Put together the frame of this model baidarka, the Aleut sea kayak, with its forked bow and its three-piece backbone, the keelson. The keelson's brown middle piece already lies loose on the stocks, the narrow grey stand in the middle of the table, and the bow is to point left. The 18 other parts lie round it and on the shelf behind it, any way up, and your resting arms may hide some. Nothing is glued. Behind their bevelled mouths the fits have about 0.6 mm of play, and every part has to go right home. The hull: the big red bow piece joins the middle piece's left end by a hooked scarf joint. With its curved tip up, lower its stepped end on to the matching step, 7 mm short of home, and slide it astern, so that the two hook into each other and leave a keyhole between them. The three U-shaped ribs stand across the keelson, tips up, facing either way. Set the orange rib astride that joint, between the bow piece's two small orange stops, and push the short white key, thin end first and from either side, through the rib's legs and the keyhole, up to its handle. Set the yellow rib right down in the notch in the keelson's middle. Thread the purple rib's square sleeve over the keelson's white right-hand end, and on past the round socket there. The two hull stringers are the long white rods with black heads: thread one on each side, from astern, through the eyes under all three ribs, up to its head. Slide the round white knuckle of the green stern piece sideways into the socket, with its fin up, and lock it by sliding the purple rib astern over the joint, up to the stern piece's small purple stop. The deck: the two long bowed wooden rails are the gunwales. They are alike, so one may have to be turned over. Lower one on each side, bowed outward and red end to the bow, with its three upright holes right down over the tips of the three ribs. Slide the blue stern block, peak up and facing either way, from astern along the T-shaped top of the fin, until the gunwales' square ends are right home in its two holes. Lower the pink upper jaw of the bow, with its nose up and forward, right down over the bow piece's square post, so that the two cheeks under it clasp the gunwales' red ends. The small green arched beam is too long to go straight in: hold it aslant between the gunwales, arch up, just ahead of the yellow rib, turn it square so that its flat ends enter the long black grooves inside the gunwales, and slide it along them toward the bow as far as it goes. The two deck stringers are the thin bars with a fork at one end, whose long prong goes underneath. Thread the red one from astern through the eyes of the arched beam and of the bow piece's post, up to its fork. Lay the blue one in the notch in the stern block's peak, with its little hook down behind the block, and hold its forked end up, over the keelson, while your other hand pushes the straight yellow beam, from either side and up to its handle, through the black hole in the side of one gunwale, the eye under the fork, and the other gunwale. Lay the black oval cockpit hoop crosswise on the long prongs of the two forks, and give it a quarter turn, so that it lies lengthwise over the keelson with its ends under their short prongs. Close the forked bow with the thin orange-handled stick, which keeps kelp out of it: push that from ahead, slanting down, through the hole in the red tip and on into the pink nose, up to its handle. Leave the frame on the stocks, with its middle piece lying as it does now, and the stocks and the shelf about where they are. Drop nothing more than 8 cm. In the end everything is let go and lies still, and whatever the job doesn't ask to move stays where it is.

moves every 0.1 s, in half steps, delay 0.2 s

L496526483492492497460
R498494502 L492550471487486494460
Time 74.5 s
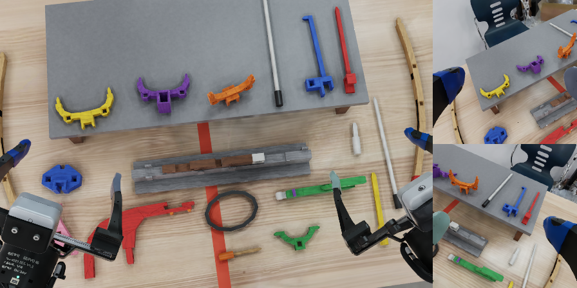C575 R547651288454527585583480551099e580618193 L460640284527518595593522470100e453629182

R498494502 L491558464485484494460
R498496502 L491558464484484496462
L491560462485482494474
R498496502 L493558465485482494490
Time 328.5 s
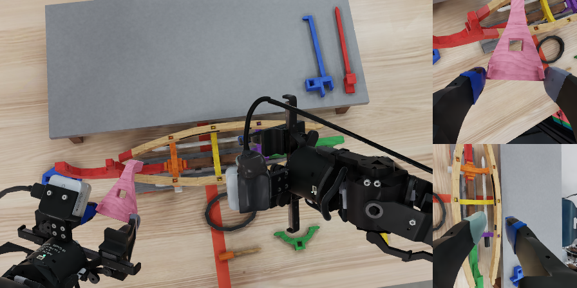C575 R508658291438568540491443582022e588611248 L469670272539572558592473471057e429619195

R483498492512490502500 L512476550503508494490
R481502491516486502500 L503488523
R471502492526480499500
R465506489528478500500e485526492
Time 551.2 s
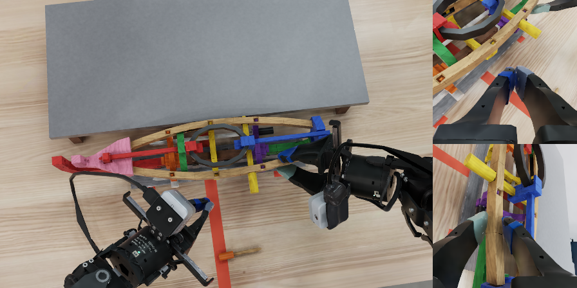C575 R523684294413543525482425564016e579627238 L497682278565544562572488432000e435629212

L450534497497484492500
L464526497497488494500
L486526500499492496500
L500526500
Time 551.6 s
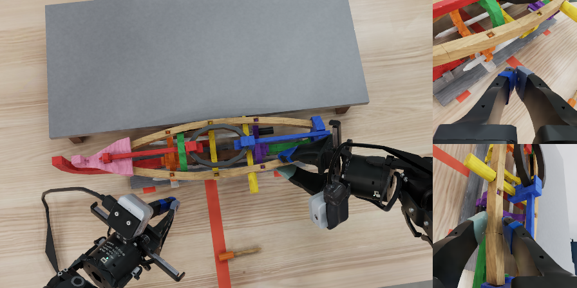C575 R523684294413543525482425564016e579627238 L486688279559539570580484442000e435629211

L508524501
L505520505
L506518503
L506516501
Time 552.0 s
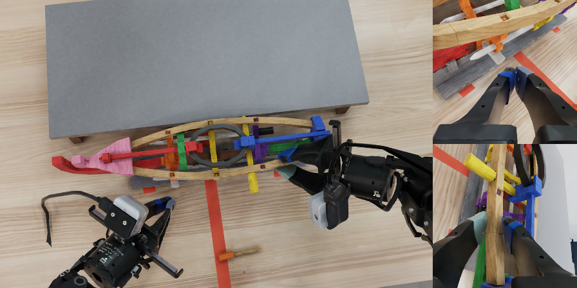C575 R523684294413543525482425564016e579627238 L485692280557539572581482445000e438631211

L504516501
L506516503
L504512501
L504506497
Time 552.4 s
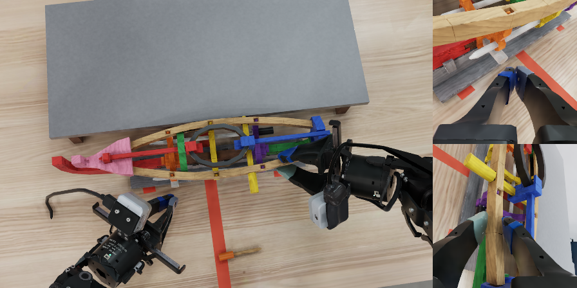C575 R523684294413543525482425564016e579627238 L485695282557539572581482445000e440633213

L503502494e505504493
L503502494
L501504494
L503506490
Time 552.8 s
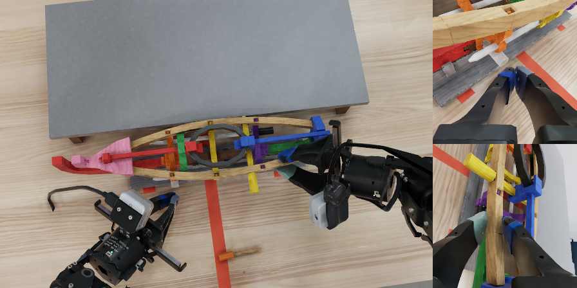C575 R523684294413543525482425564016e579627238 L486695283558538572581483444000e441634214

L503504492
L501502496
hold
hold
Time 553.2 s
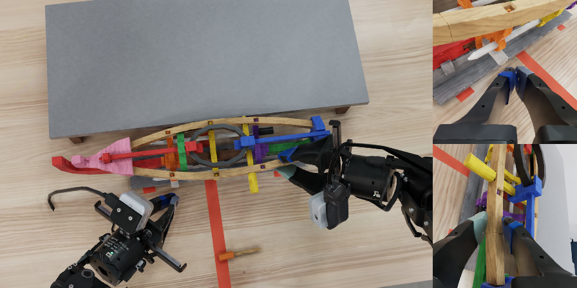C575 R523684294413543525482425564016e579627238 L486695282558539572581482444000e441634213

hold
L499500506
L498500512
L498498514
L495496520502498500500
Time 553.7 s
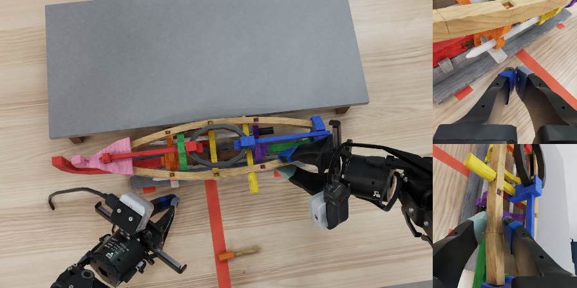C575 R523684294413543525482425564016e579627238 L486696282558539571581482444000e441634213

L496496516
L498496512
L499496508
L499496508
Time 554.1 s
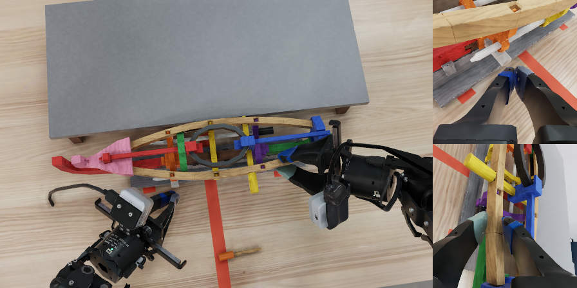C575 R523684294413543525482425564016e579627238 L486696283558539571581482444000e442634214

L499496506
L499496508
L499496506
L499498504
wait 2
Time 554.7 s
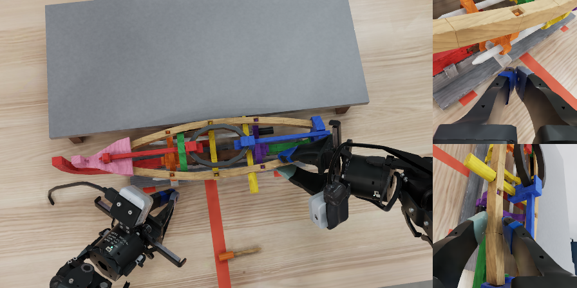C575 R523684294413543525482425564016e579627238 L486696284558539572581482444000e442634215

L501500496
L501502490
L500504486
L500504488
L501504490
L499504494
L499504494
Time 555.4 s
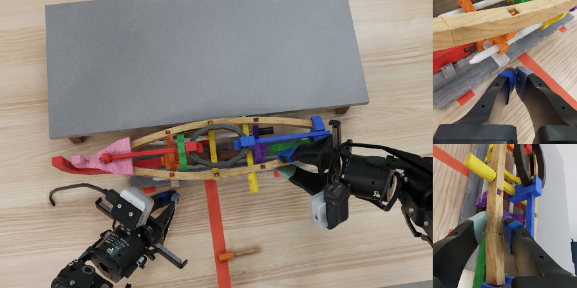C575 R523684294413543525482425564016e579627238 L486695283558538572581482444000e442634214

L499504494
L499504494
L499504494
L501502496
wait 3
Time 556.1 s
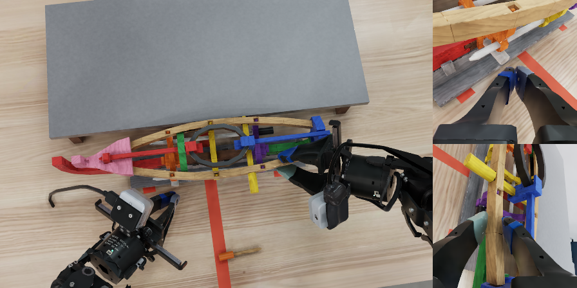C575 R523684294413543525482425564016e579627238 L486696283558539572581482445000e442634214

R500500500500500500518
R500500500500500500518
R500500500500500500512
hold
hold
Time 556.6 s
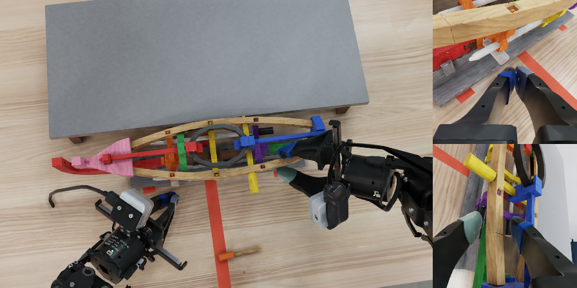C575 R523684294413543525482425564032e580627238 L486696283558539572581482445000e442634213

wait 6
R516482482 L494476487
R535462466 L487454476
R531460466488508502500 L496458469499514506500
R513464476477518509500 L513474465501528510500
R490464487474522513500 L523490467500534512526
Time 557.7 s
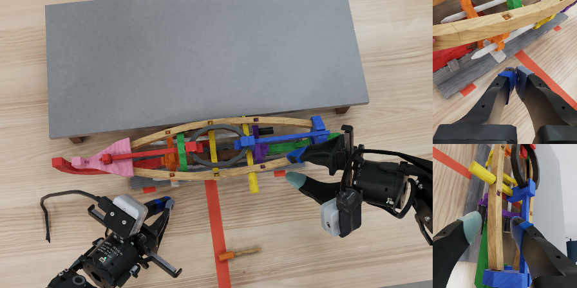C575 R527680290413543526483426565033e584624234 L484691280558540571581483443000e437631210

R481468491472522512500 L529502465498534512526
R474466501472522512500 L530504472500534512518
R473468503472520512500 L528508471502534514500
R473470503474520513500 L528510473500534514500
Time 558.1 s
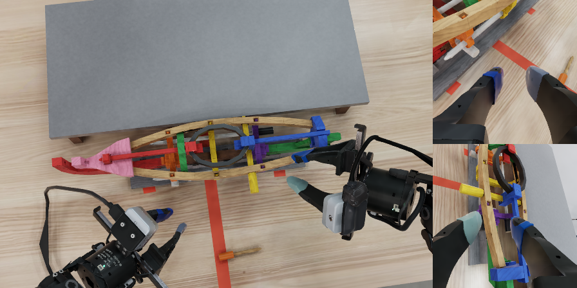C575 R526673289415541532501440580033e588621229 L488690272568546557567489427024e433628210

R471470502474522513500 L528510473500532514500
R468470500472522514500 L528508473500534514500
R470468500472522514500 L530508472500534514500
R471468502474522513500 L530508474502534514500
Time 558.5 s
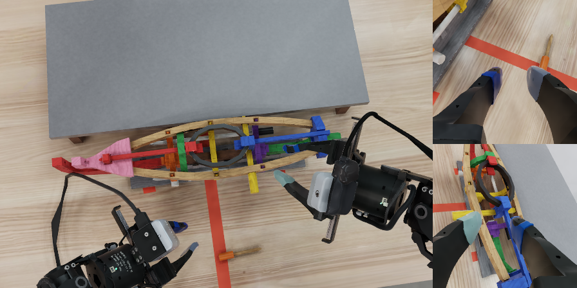C575 R521668290417540538520457588033e587622226 L493693266574554540549496413025e433627213

R469468502474522513500 L532508474500534512500
R480480499485512508500 L522504485499520506500
R482482500487510508500e502498502 L517508496501512504500
R486486502483514508500e501498504 L517516494501512504500
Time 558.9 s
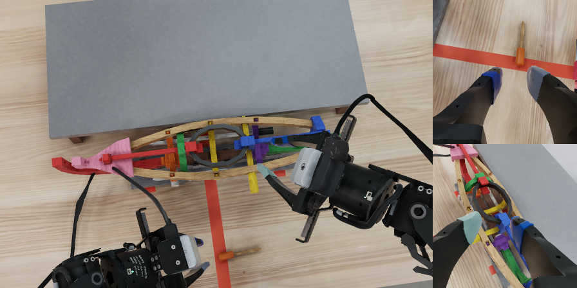C575 R516662290420541543537476590033e585625223 L498695260576561523530499404025e433628217

R482482500485512506500 L519518494499512504500
R488484502491508505500 L510512497499508504500
R488486502493506505500 L504504503
R492488503491508505500
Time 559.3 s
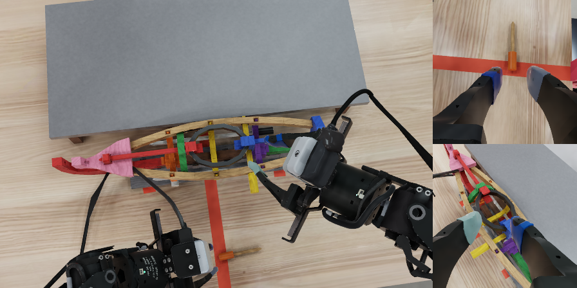C575 R513660290422542546545488588033e585625223 L501698258575563518522500403025e435629218

R487484504491508505500
R487484504491510505500
R487484504491510505500
R492486503495506505500
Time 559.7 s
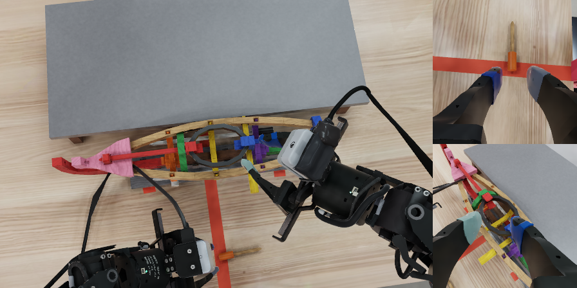C575 R511658290423543547550496586033e584626223 L501698258575564517522501402025e436629219

R496492501
hold
hold
hold
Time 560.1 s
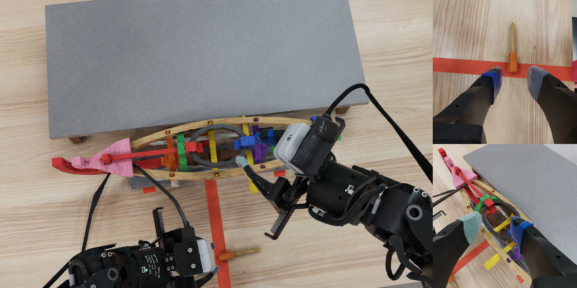C575 R510656291424543548553500585033e583627223 L501698259575564517521501402025e436630219

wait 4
L508512503
L512520504
L514520504
L506514503
L506512503
L505512505
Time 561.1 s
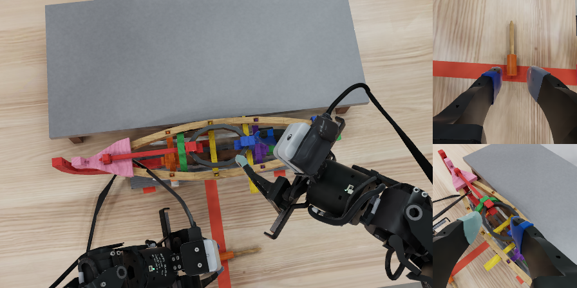C575 R510656291423542549553500585033e583627223 L503701259575564516520500402025e439631221

L507512505
L505512505
L505514505
L503508504
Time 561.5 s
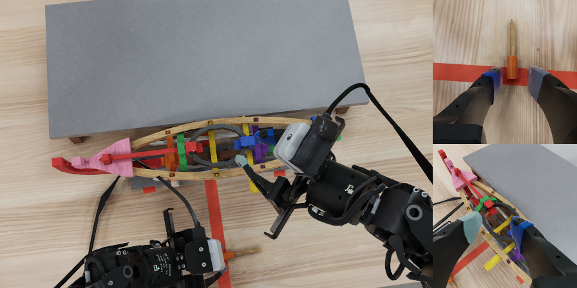C575 R510656291423542549553500585033e583627223 L504704259575564516521500402025e441633221

L501502504500500498475
L500500502500500498475
L498500502502498500488
L500500500502500500490
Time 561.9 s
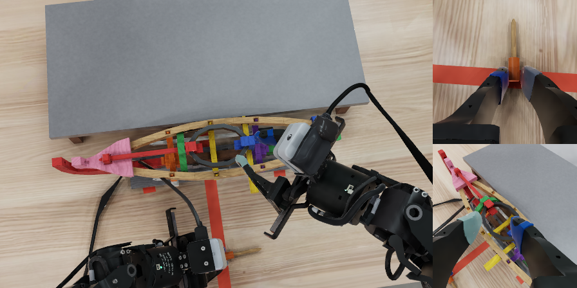C575 R510656291423542549553500585033e583627223 L505705259576564516521500402011e442633222

L500500500500500500490
L500500500500500500490
hold
hold
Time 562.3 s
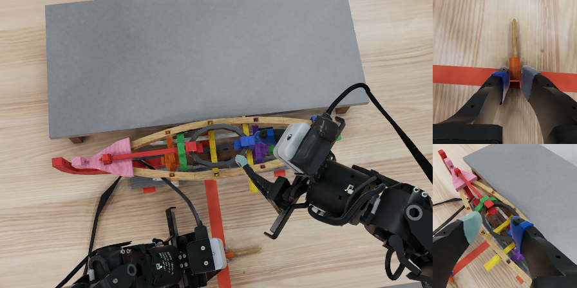C575 R510656291423542549553500585033e583627223 L505705260575564516520501402010e442633222

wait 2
R529506506501500492468 L496480499
R559514512502500486468 L494460497
R577518516504502482482 L492448497
R552516507502502488500 L499464496
R552520507502500488500 L479468491506502503490
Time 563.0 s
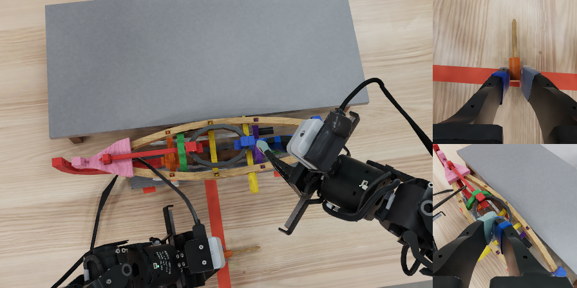C575 R516656293426545550553495584000e585624223 L504701260575564517521501402010e439631221

R561524510502498488500 L456466484511504508490
R579532516502502482500 L442460484515504510490
R551522509502502488500 L467472492511502506490
R547526508502500488500 L464476497511502506490
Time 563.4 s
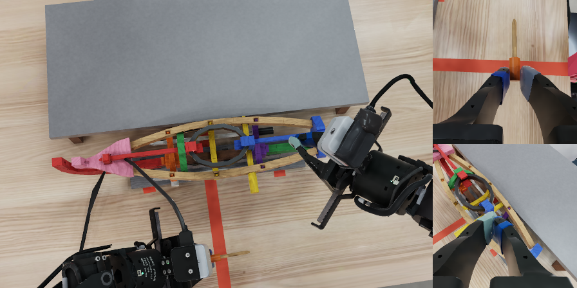C575 R527660295430550551553489584000e590620223 L498694258573565518518506402010e432626218

R557532511502498486500 L447476501513504508490
R574540518502502482500 L427476505515504510490
R549524512502502488500 L455484504511502506490
R531530512502502488500e504494515 L459482509511502506490
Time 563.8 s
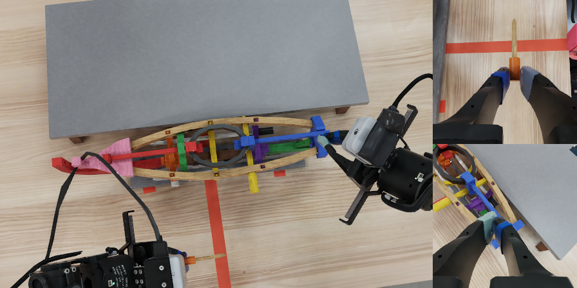C575 R537665297434555552552483584000e592617223 L488689257570568522515516402010e426620214

R524542517504500486500e497502520 L448476513513504508490
R528556518504500482500 L427476521517502512490
R519534511501500490500 L455484516511502508490
R501532504 L459482519511502506490
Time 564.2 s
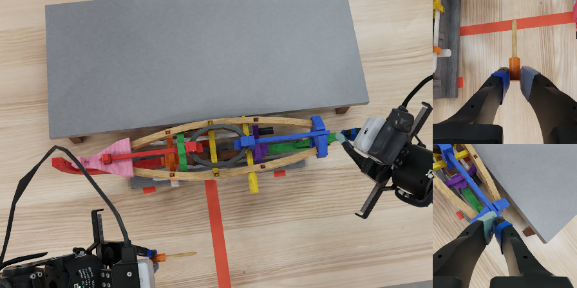C575 R544672300440560554550476583000e592617225 L478685258567569525512524404010e421613213

R496540503502500498500 L449476522515504506490
R494554499 L428474529519504513490
R498534500 L453484522513502508490
R500514500 L455484522511502508490
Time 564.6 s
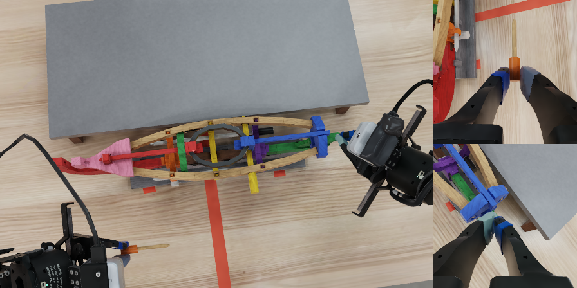C575 R545679301442561554549473583000e589620227 L468682261565570530508533406010e419607211

L444480525515504508490
L425474533519502513490
L453484522511500508490
L457484523511502508490
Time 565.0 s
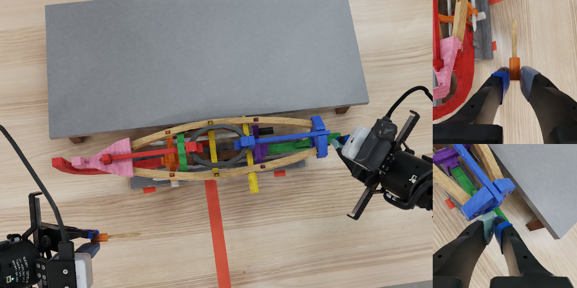C575 R545682301443561554550473583000e588622227 L458678265562571534503541409010e417603211

L446478527515504508490
L429474537519502513490
L452484524513500510490
L456484527513502508490
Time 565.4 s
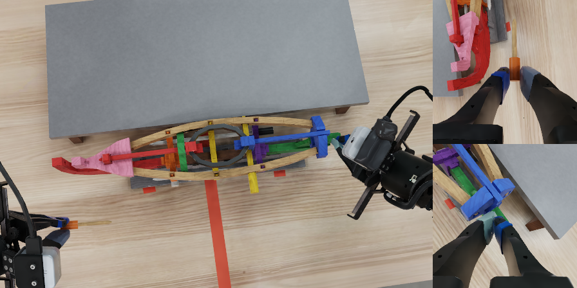C575 R545682301442561554550473583000e588622227 L448675269559571539499549413010e416600211

L447480531515504508490
Re505492507 L430474545519502511490
Re505492507 L437476546517502510490
L450480544515502510490
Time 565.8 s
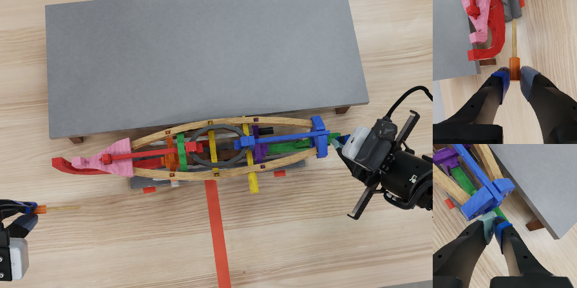C575 R544682301442561555550473583000e588622227 L438671274556571544494556417010e416599211

R504498503 L463484539513502508490
L468486532511502506490
L474488527510500503490
L481490520508500503490
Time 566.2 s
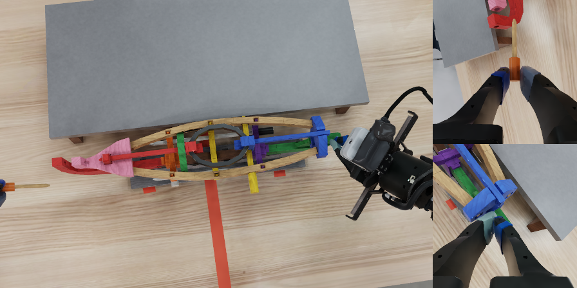C575 R544683300442561554549473583000e588621228 L429668281552570549488562423010e416601214

L494498517
L502502518
L504504519504500501490
L502504516506500503490
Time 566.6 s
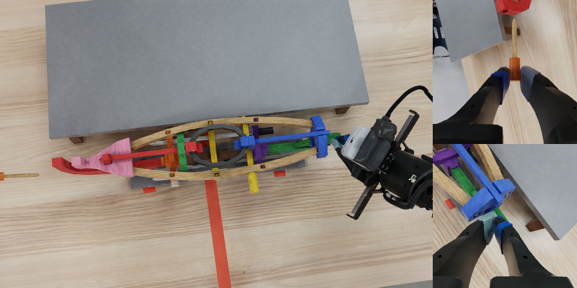C575 R545682301442561554549473583000e588621228 L426668284551569551487565425010e417603215

L502506514
L502504516e507518507
L500502512e506516503
L501500504
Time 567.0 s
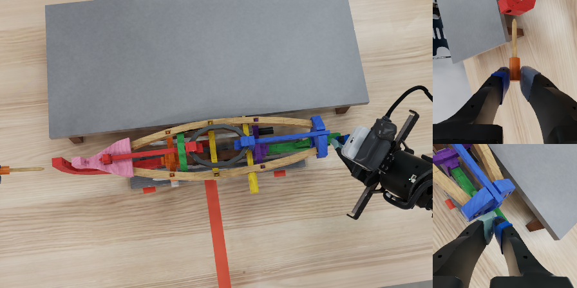C575 R545682301442561554549473583000e588621228 L427669287551569552486566427010e418605217

L501504496
hold
hold
hold
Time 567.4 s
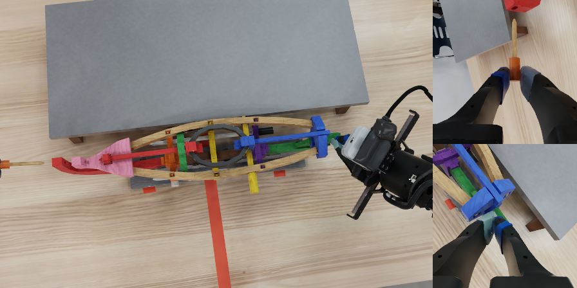C575 R545682301442561554549473583000e588621228 L427669288550568553486567427010e418606217

R494500499 L506502499
R488500498498500498500 L512502500500500502490
R486498496 L512502498
R488496498 L508500499
R492498499
R494500499
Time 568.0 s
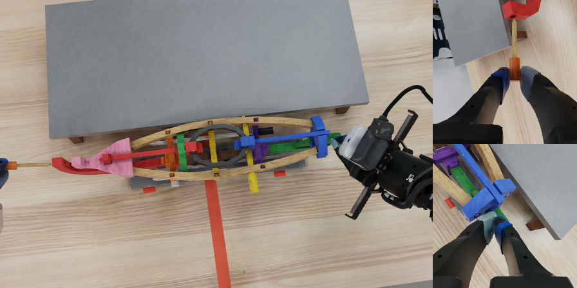C575 R544682301444562554549473583000e588621228 L429670288550569552485567427010e418606217

R494500497
R494500497
R496500499
hold
hold
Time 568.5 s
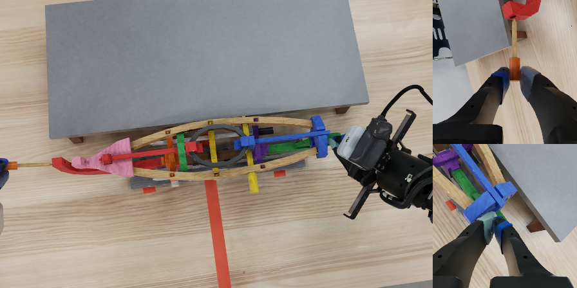C575 R544682301443562554549473583000e588621228 L429670288550569553485567427010e418606217

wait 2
L504502501502502500508
L508502503502504498500
L512504504
L516506504
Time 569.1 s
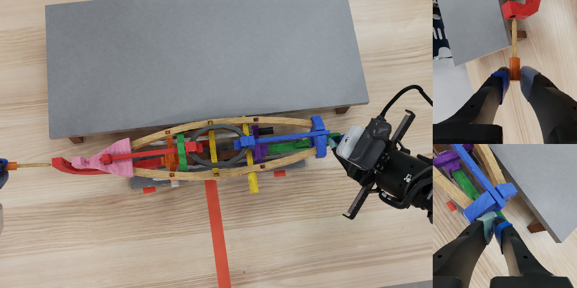C575 R543682301443562554549473583000e588621228 L429670288550569553485567427010e418606217

L516504502
L518506502
L518506502
L518506502
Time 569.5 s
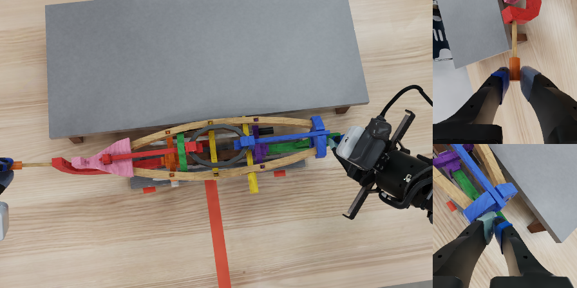C575 R543682301443562554549473583000e588621228 L431671288551568553485567427011e419607217

L518508500
L518508500
L516506500
L512504500
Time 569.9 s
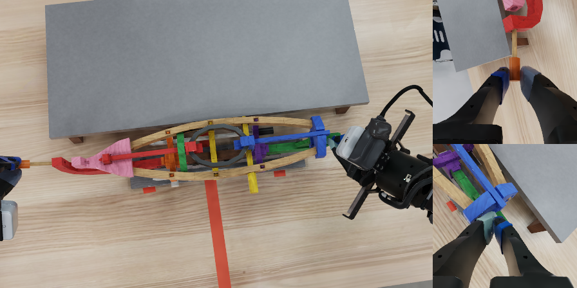C575 R543682301443562554549473583000e588621228 L433671289551568553485568428011e419607217

L506502499
L504502501
hold
hold
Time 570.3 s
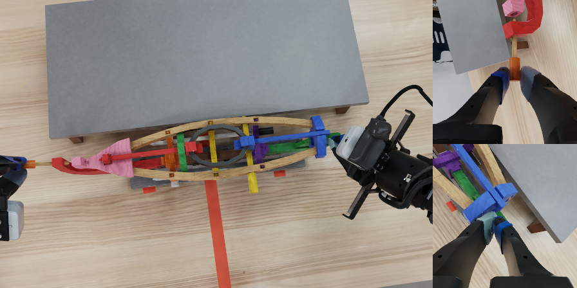C575 R543682301443562554549473583000e588621228 L434672289551568553484568428011e419608217

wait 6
L504504499
L510506499
L512504502
L516506500
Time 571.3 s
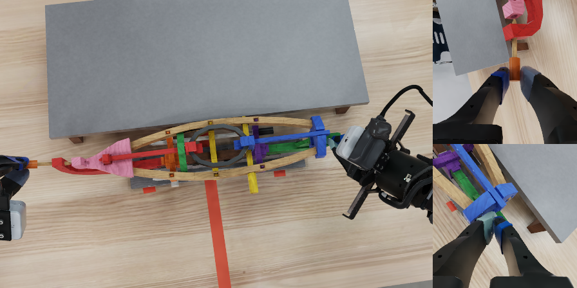C575 R543682301443562554549473583000e588621228 L435672289551568553485568428011e419608217

L516506500
L514506498
L512506498
L514506500
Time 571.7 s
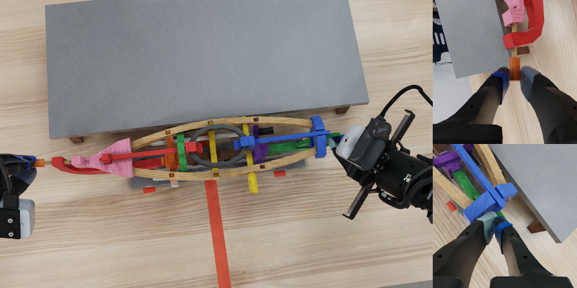C575 R543682301443562554549473583000e588621228 L438673289551568553484568428011e419609217

L514506500
L510504497
L504502497498500498500
L504502497
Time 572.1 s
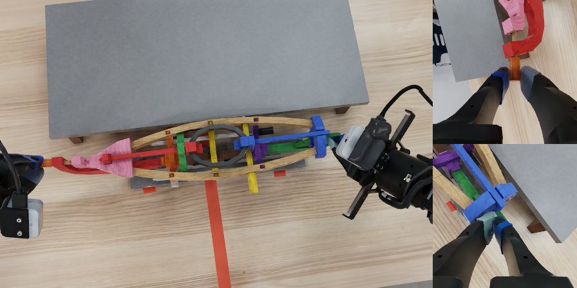C575 R543682301443562554549473583000e588621228 L440674290551568553484568428011e420609217

L502502498
L504502499
L504502499
L504502499
L504502499
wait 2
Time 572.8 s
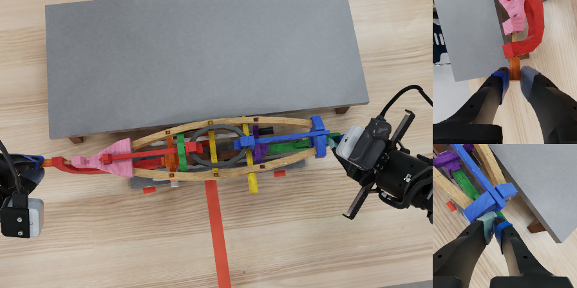C575 R543682301443562554549473583000e588621228 L440674290551567553485568428011e420609217

L502502498500500500525
L502502498500500500525
L496498499500500500515
L494496503
L494496503
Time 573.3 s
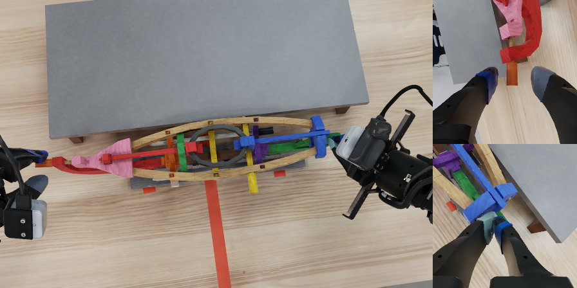C575 R543682301443562554549473583000e588621228 L441674289552567552485567428034e420610217

L496498501
L496498501
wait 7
R508472499 L493474491
R516446500 L484446482
R521444497495510507500 L489448478495492489500
R520460488484520512500 L503468478489486478500
